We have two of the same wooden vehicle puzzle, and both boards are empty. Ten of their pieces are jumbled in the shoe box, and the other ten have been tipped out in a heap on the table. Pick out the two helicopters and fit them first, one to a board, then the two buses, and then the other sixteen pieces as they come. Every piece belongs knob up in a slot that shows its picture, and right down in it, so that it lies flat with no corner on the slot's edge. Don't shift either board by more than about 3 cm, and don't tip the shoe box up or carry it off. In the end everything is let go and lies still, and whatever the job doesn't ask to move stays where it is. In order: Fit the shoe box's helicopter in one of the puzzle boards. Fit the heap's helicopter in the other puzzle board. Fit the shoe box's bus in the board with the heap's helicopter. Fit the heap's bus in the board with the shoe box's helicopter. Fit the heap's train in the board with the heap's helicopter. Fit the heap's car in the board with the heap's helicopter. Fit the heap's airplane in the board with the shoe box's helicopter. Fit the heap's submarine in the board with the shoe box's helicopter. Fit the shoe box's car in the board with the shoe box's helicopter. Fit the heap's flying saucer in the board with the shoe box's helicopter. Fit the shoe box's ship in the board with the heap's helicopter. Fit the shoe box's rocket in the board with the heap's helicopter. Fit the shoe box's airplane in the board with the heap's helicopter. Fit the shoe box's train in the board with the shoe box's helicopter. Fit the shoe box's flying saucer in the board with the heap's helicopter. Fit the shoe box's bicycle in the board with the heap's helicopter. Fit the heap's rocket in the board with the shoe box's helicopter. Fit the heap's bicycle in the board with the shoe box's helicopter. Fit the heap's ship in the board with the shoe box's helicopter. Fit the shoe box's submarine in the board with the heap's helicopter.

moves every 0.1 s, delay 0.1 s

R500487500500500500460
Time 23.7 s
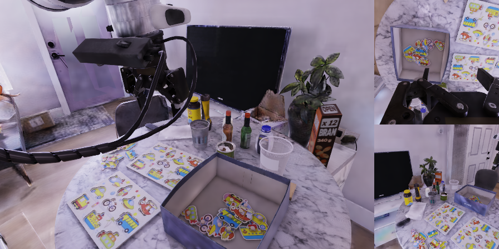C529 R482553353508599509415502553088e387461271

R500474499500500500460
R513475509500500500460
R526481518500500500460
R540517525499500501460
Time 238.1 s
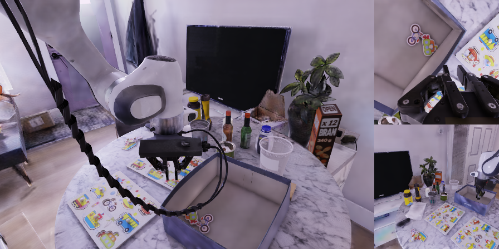C529 R482612368497600501400497494023e420467311

R525509489500470503500
R529522486501462503500
R520518491501470502500
R525531487503461503500
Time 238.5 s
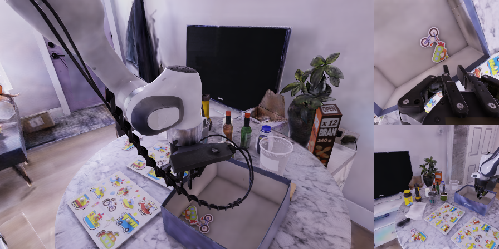C529 R491618362495600500408496461023e427471314

R523538489504453502500
R522544490505443502500
R517540494505446501500
R511531500505450501500
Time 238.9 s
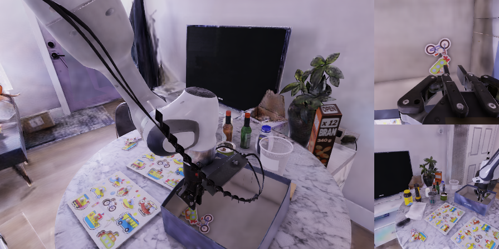C529 R497630356492600500437495423023e437477316

R507515505504461500500
R504503508503471499500
R504494508502482499500
R502490507501490498500
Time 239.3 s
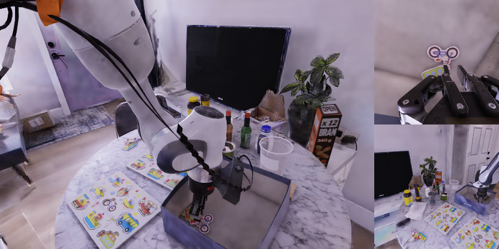C529 R499639355490600501470498405023e445483316

R502490505500494498500
R501490504500497498500
R501490503
R501490503
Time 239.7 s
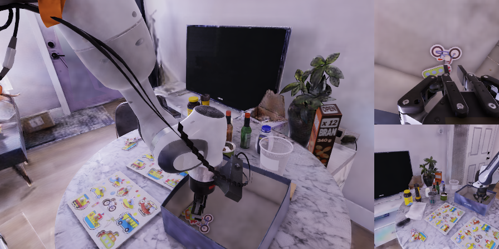C529 R500639356490600501475499403023e445483315

R500491502
R499491501
R499493500
R497495499
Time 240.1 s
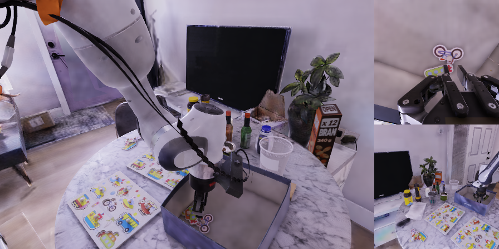C529 R500638357492600501477500403023e445483315

R496498497
R495500497
R496500498
R498500499
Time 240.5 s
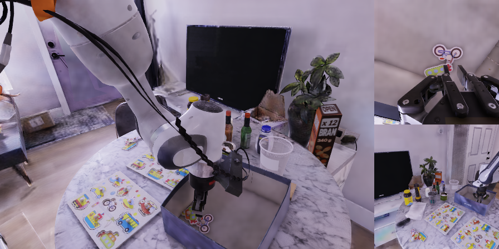C529 R500636357492600501477500403023e444482315

hold
hold
hold
R511513501499500496500
R521525502498500490500
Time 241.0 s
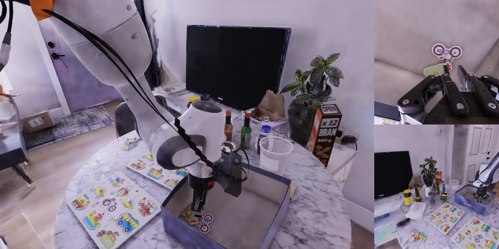C529 R500636356492600501476499403023e444482315

R520529502499500491500
R514531502499499493500
R508526502499499496500
R508519502
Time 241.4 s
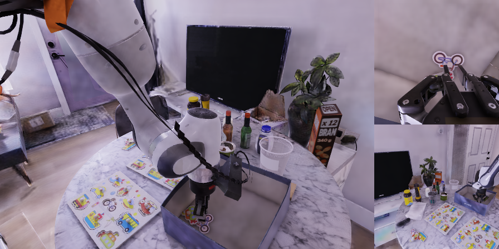C529 R502641356498600501476500403023e446485317

R509516502
R509516502
R508517502
R507517502
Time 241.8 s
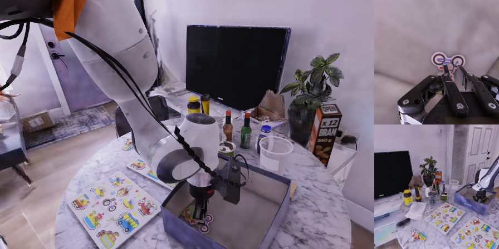C529 R502644356499600500476500403023e447486318

R507515502
R507513502
R508511502
R509509502
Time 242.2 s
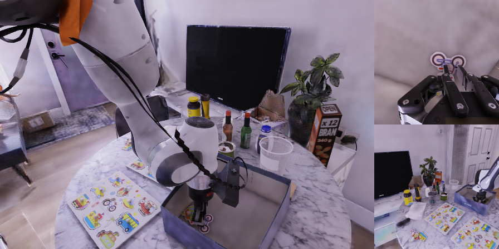C529 R501646355499600500476500403023e448488319

R509508502
R509508502
R508507502
R505506502
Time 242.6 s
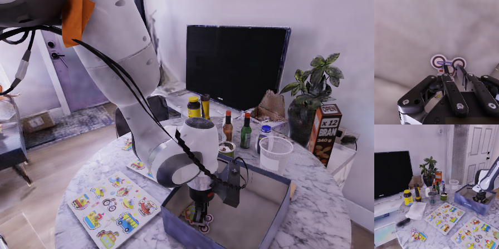C529 R502647356500600500476500403023e448488319

R503504502500500500477
R502501501500500500477
R501499500500500500480
R499499499500500501488
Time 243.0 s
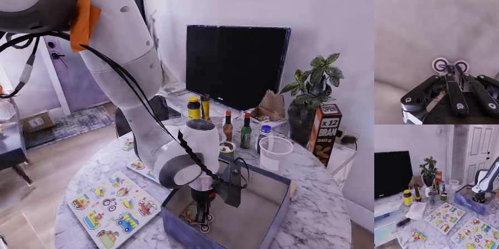C529 R504648356501600500477500403012e449490321

R501486495500501501488
R504473491500501501488
R502441491500504501490
R497412491500507501490
R481394491500515502490
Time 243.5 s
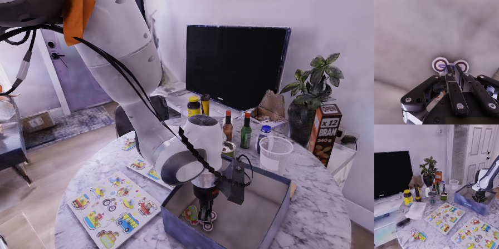C529 R506645356502600500476500403012e448488320

R463387490500523502490
R441410495500531502490
R424436502501536502490
R412469513501539503490
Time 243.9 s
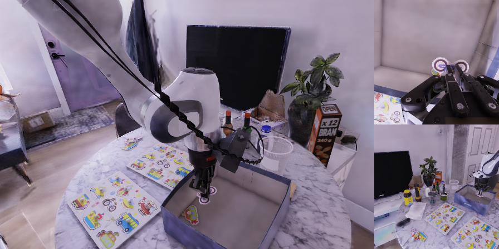C529 R503615357503600500453501412012e430471310

R408491520501541503490
R408504526501542503490
R412509531501543502490
R416512533502543501490
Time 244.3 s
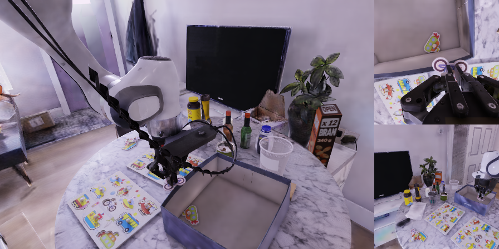C529 R478612365501600499421500438012e418465307

R419513533502543500490
R419519530501542500490
R419526528501542500490
R419540520500542500490
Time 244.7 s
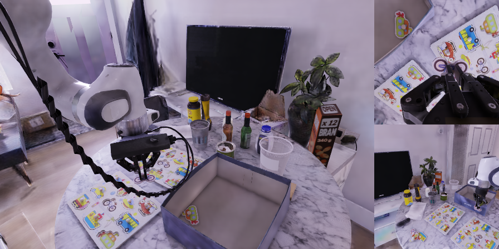C529 R454617376500600500403500478012e413465312

R419553513500542500490
R427559503500541500490
R436561495500541500490
R458551490500537500490
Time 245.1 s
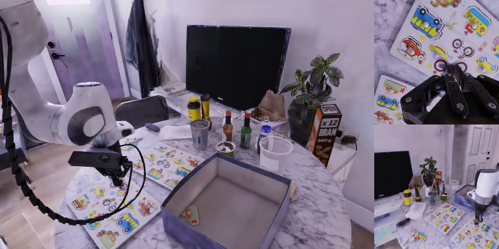C529 R429630382500600500402500520012e412470323

R475540490500532500490
R491524492500525500490
R499512495500519500490
R503503497500512500490
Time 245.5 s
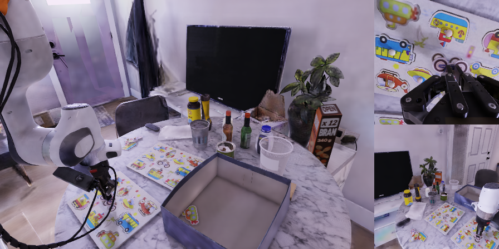C529 R419643380500600500413500549012e410477335

R502499499500507500490
R501498499500504500490
hold
R500499498
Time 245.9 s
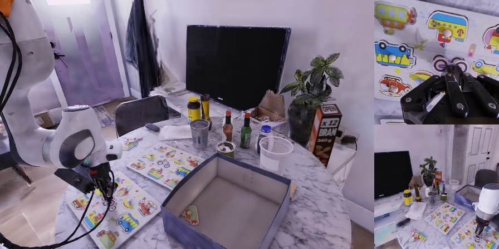C529 R420643380500600500416500555012e410478336

R499499498
R499499498
R500499498
R500499498
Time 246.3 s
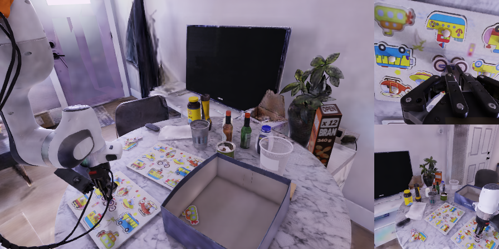C529 R420643380500600500418500557012e409478336

R500499498
R500499498
R500499498
R500499498
R500499498
hold
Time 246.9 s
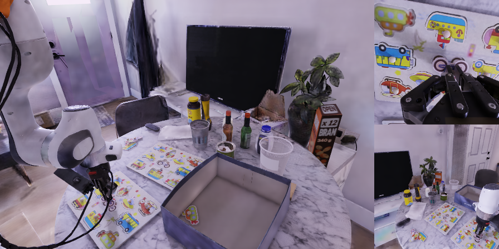C529 R420643379500600500417500556012e409478336

hold
hold
R500498500
R501501500
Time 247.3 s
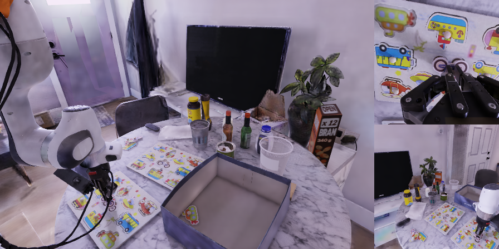C529 R420643379500600500417500556012e409478336

R501505499
R501508499
R501511500
R501512500
R501513501
R501513502
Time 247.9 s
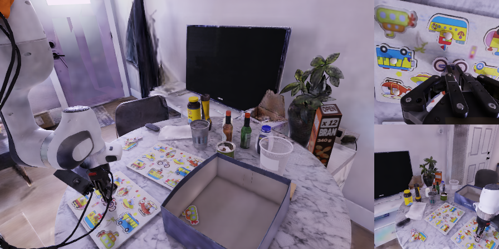C529 R420644378500600500417500556012e409478336

R501512503
R501511503
R502511504
R502511504
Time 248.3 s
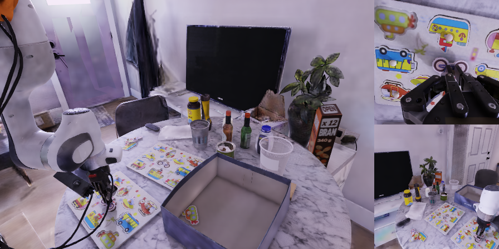C529 R420645378500600500417500556012e409479337

R502511505
R502511505
R502511505
R502510506
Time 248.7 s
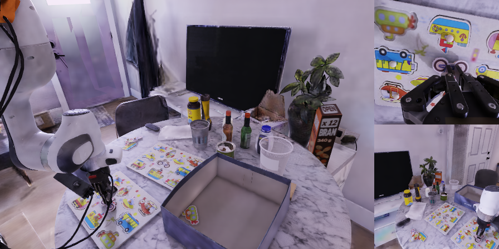C529 R420646377500600500417500556012e410479338

R502510506
R502509506
R502509506
R501508505
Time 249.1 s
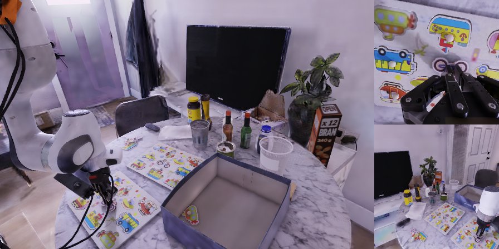C529 R420646378500600500417500556012e410480339

R501506503
R501504502
R500503501
hold
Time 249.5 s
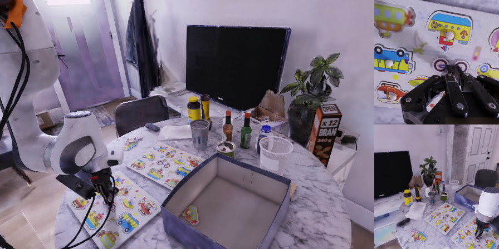C529 R420648379500600500417500556012e410481340

hold
hold
R500500500500500500518
R500500500500500500518
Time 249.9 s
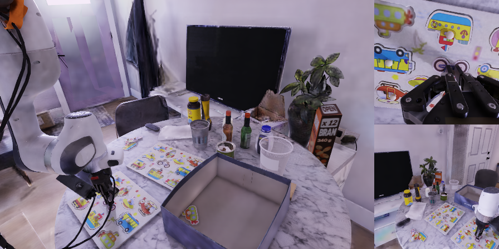C529 R420648379500600500417500556012e410481340

R500484500500500500518
R500469499500500500510
R502455512500500500494
R503444523499500500493
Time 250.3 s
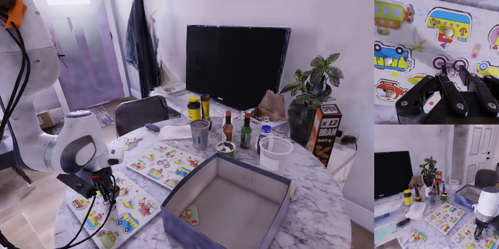C529 R421648380500600501417500556030e410481340

R501448552499497500495
R499458578500495500500
R492474593500490499500
R487489597500487498500
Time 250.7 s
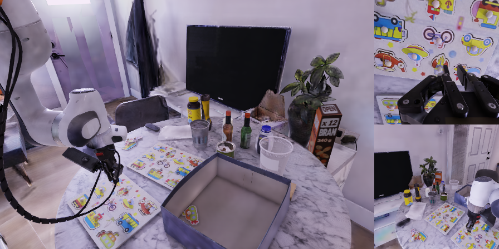C529 R423634397501600503416499554023e408476334

R485501595499484497500
R486509593499483497500
R488511593499482496500
R491510594499482495500
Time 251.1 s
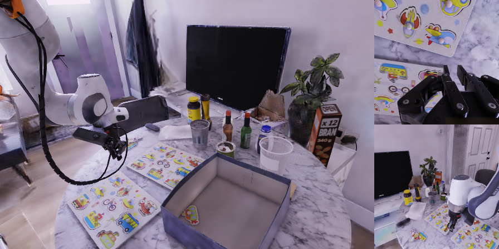C529 R418632425502600506409499541023e405483343

R492508595500482495500
R492506596500482494500
R492506597500482494500
R493505597500482494500
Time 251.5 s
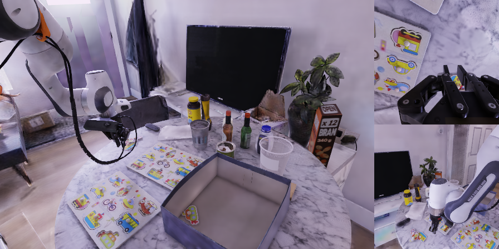C529 R414634448504600508404501526023e404495353

R493504591500482494500
R493504584500482493500
R494502567500485493500
R495500554500487493500
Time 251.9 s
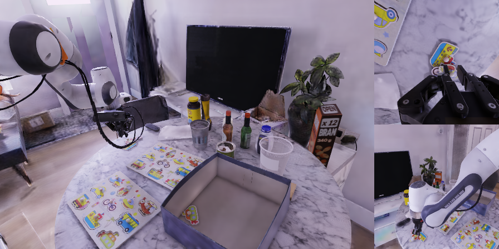C529 R410636475506599511400505507023e403515363

R497498536500490494500
R499494524500492495500
R502492514500495496500
R503489508499497497500
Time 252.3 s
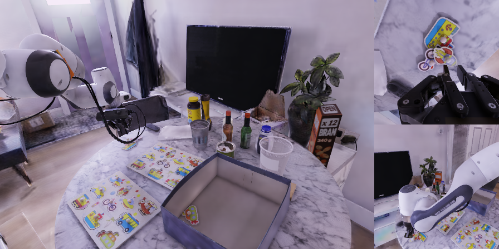C529 R407639485508599513400508497023e401527367

R504488504499499497500
R504488502498499497500
R503488501498500497500
R503488500498500497500
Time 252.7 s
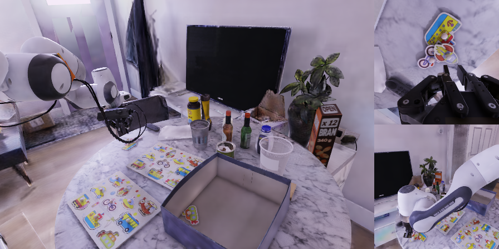C529 R408639487508599514400509495023e401529367

R502490501
R501493500
R501496499
R500498498
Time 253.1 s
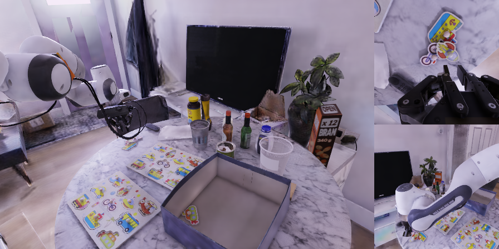C529 R408637487510599512401511494023e400529367

hold
hold
hold
hold
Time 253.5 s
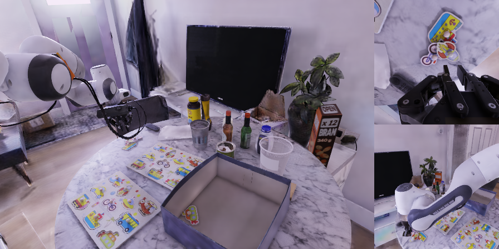C529 R408636487511599512401511495023e400529367

hold
hold
hold
hold
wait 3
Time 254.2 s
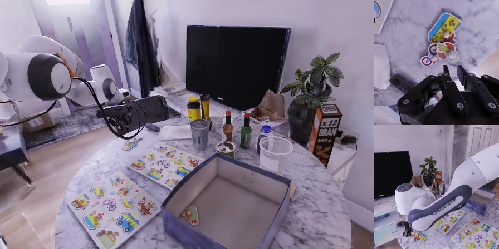C529 R408636487510599512401511495023e400529367

hold
hold
hold
hold
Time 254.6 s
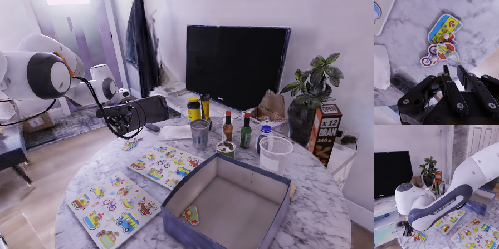C529 R408636486510599511401511495023e400528367

hold
R501513500500499500500
R502526498499499499500
R503529499
R503528502
R504521505
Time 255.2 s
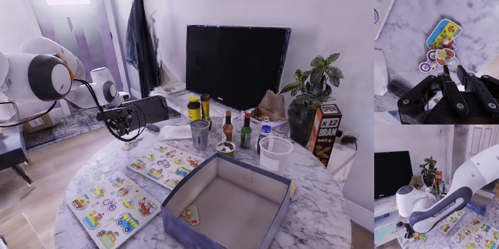C529 R408640484511599510401511495023e400529367

R504514508
R504512510503499499500
R505513511503499499500
R505514510503499500500
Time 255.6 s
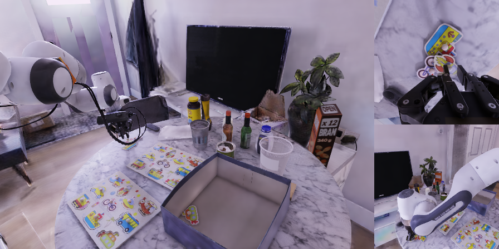C529 R408644482511599508401511494023e400532367

R505514509503499500500
R505512509503499500500
R506510509503499499500
R506508510503499499500
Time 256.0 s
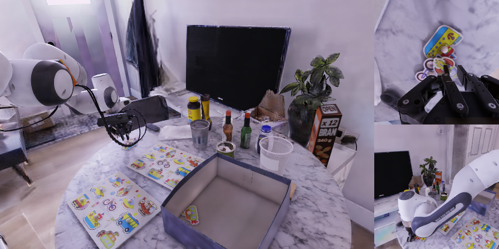C529 R408646482511599508401511494023e400533368

R506506510503499499500
R506506510503499500500
R505506510503500500500
R505505509
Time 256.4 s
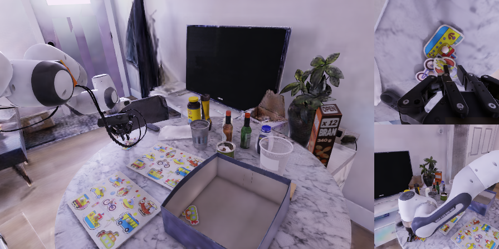C529 R408647482511599508401511494023e400533368

R503504507
R501502505
R500500503
R499499501500499500477
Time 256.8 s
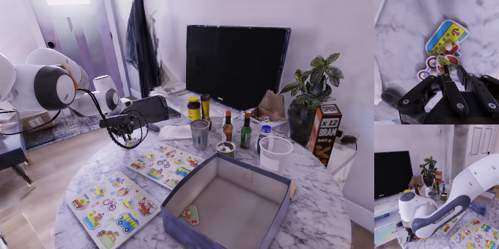C529 R409648484511599510401512495023e401536368

R499499500500499500477
R499499498500499500480
R499499498500499500489
R498484496500499500489
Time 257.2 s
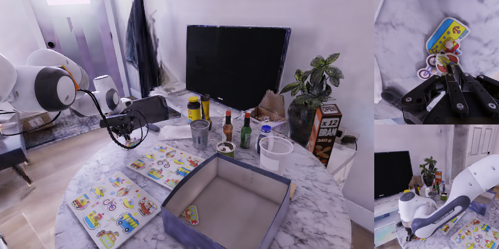C529 R409648485511599511401512495011e401536368

R497469495499500500489
R499454488499502500490
R502443480498504501490
R519450464498515502490
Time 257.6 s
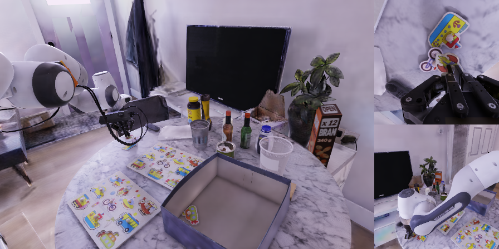C529 R410642487511598513401512494011e401532367

R537462449498525503490
R556479440499539504490
R567492437500548505490
R571500439501553505490
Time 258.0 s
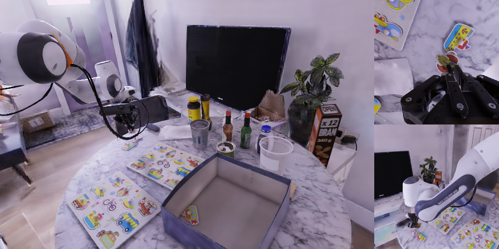C529 R422631479513599511402511518011e404518364

R570503442502555505490
R567507446503556504490
R565509449504556503490
R563515453505556503490
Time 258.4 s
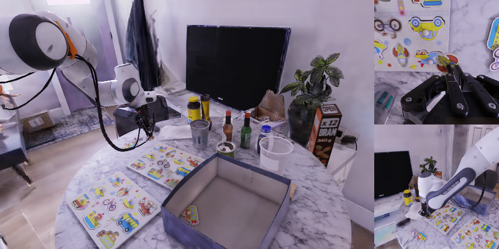C529 R447634465515599506424507565011e410512361

R562520456505555502490
R551522463505549502490
R542524470504543502490
R522519482503533502490
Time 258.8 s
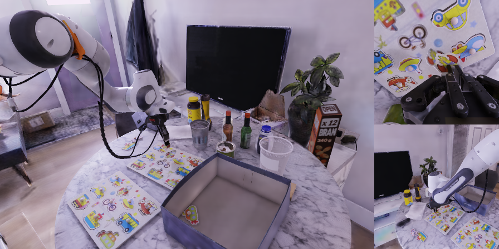C529 R468639454516599503466503594011e414512361

R508512490503526501490
R498506498502517501490
R495502501502510501490
R495501501501507501490
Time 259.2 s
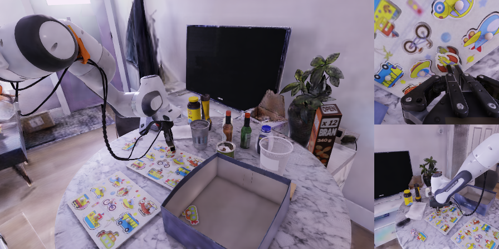C529 R473643450516599501487501599011e415515361

R495501501501505500490
R496501500500504500490
R496501500500504500490
R496501499500503500490
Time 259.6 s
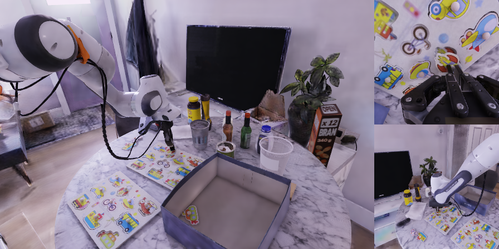C529 R472643450516599502490500599011e415515361

R498501499
R499501498
R500501498
hold
